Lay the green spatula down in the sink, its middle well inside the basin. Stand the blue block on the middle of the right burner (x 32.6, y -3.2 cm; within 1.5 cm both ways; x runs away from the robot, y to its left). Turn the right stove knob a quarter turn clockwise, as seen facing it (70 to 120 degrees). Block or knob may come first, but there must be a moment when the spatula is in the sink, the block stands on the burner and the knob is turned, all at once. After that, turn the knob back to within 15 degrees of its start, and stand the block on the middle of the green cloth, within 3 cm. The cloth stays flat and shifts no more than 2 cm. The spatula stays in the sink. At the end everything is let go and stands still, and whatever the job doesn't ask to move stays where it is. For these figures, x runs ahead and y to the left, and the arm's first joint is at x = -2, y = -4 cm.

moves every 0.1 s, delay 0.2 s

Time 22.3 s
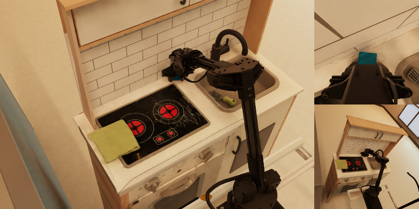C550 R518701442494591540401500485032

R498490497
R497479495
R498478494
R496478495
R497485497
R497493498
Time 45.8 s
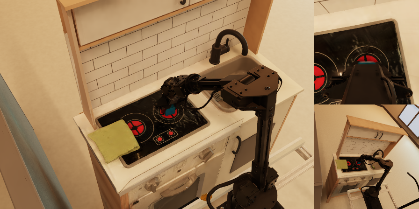C550 R510698410487593534407501463030

R498492499
R500496499
R500496499
R500496499
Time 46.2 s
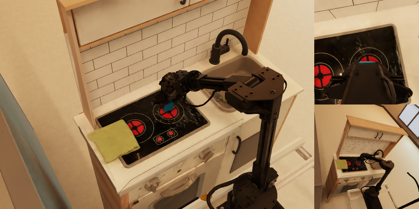C550 R509694410487593535407501463030

R500497499
R500497499
R500496499
R500497499
R500497499
R500496499
R500496499
R500496499
R488496489500497500490
R476496480500495500490
R476496481500495500490
R476496481500494500490
R473496479500494500490
R472497477500494500490
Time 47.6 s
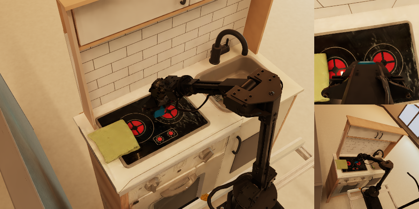C550 R501694404485593534409500459030

R471497476500493500490
R471498476500493499490
R472498477500493499490
R472501476499493499490
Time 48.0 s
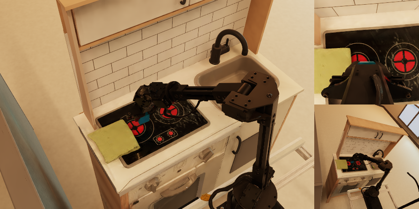C550 R490692396480592534412499452030

R473501477499495499490
R476501480500495499490
R484501485500496499490
R489506489500497499490
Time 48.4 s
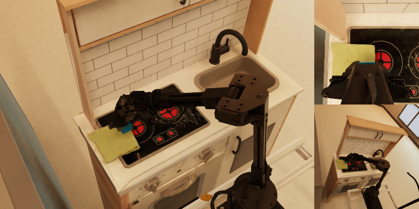C550 R479691388477592532416498445030

R492510492500498498490
R493511493499498499490
R493508494
R495505496500499500490
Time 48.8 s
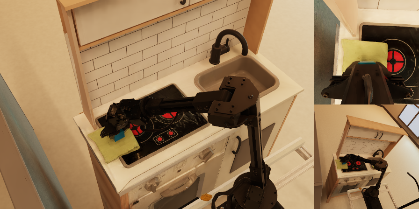C550 R475693384478592531418500442030

R497505498
R498505500
R499507500
R500508499
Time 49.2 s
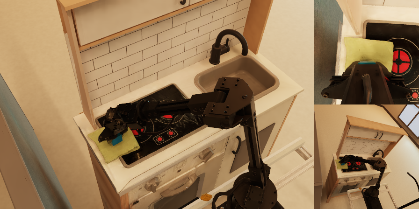C550 R473696382478593530419500441030

R501507498
R500503499500500499521
R500502499500500499521
R501502499500500500517
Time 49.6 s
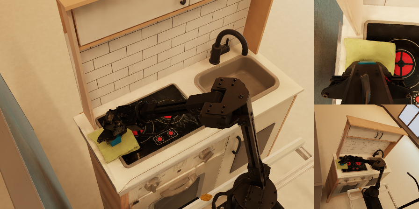C550 R472698383477592531419499441030

R502501499
hold
hold
hold
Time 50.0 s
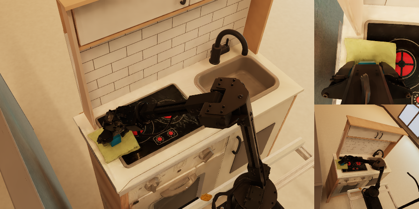C550 R472698383477592531419499441049

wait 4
R503487496500500500505
R507475491500500499505
R510466491500500499505
R511460495
R511468498
R509475500
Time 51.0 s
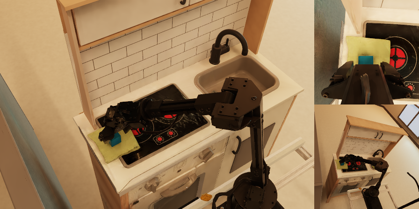C550 R475690381478592532419501442054

R507486501
R503493501
R501497500
R502498500
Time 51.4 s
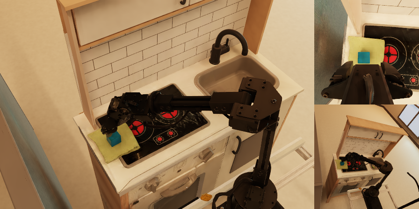C550 R477682380477592532420500441055

R502498500
R501498500
R501498499
R501498500
R502498500
R501498500
R502498500
R502498500
R502498500
R502498500
R502498500
R502498500
R502498500
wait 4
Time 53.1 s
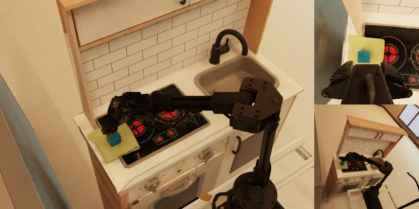C550 R477682379477592531420501440055

hold
hold
hold
hold
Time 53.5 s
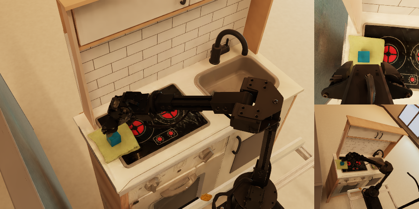C550 R477681379477592531420500440055

done
